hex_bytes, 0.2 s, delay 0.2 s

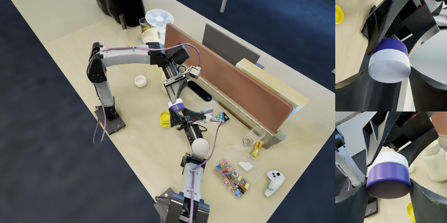R 35 590 359, -35 -29 89, 78 45 44, 59. L 26 579 388, 38 31 -87, -10 -92 -37, 60. Camera 877, -1 86 51, 100 1 0

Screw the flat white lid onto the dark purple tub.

7FD8027FE8017FE80BCB27FA80F805803803B05C9B
